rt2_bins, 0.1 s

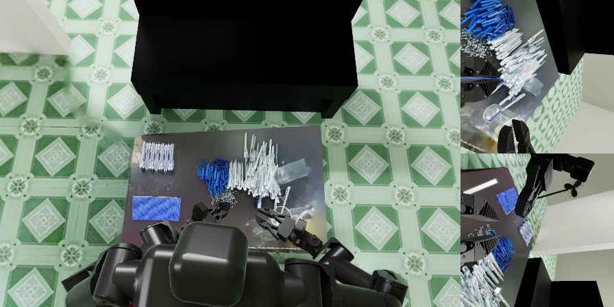R 240 -152 197, 44 87 -22, 86 -48 -17, 22. L 260 -22 198, 58 -63 -51, -63 -75 21, 1. Camera 80 -37 1467, 30 1 -95, 8 -100 1

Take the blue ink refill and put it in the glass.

0 127 129 129 129 128 129 195 129 118 133 123 117 119 255
